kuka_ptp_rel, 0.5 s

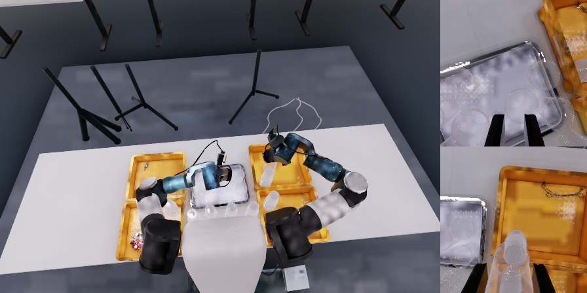R joints -57 -87 29 -120 -76 76 -43, 394 -278 303, 34 6 -94, 8 -100 -3, 46. L joints -73 36 -57 -113 37 83 23, 373 -27 207, 41 -26 -87, -32 -94 13, 19. Camera -145 6 1334, 52 -2 -85, -9 -100 -2

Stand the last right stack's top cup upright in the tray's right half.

R: PTP_REL {A1 15.91, A2 -5.32, A3 -10.06, A4 2.40, A5 -15.60, A6 -18.01, A7 -4.56}
R: GRIP(42.7)
L: PTP_REL {A1 10.33, A2 5.30, A3 10.16, A4 -2.03, A5 8.13, A6 -15.48, A7 4.31}
L: GRIP(19.7)
